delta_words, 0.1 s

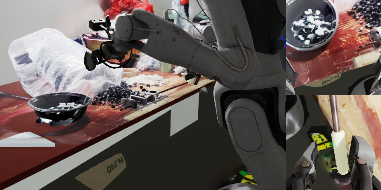R 244 412 1559, -19 98 -6, -44 -3 90, 49. L -142 231 1135, -49 57 66, 80 -1 60, 121. Camera 463, 0 29 96, 100 0 0

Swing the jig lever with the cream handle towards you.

R right 15 down 1 near 35 tipnear 2 cw 3 tipright 3 open 1
